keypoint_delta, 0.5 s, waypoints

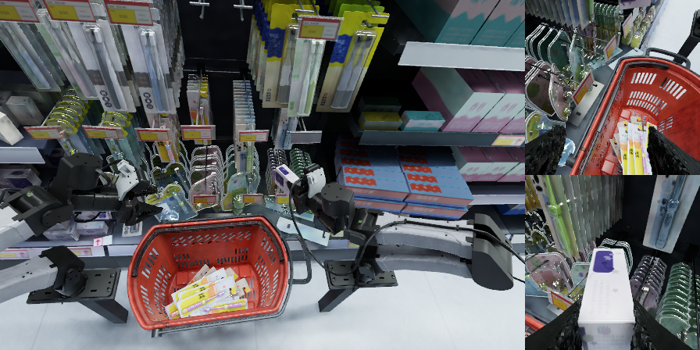R 159 672 493, -50 29 82, 85 0 52, 32. L -219 647 393, 77 54 35, 45 -6 -89, 65. Camera 804, 8 79 61, 100 -9 0

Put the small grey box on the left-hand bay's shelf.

R484495487450505417405504433 L570544525516446441571438450
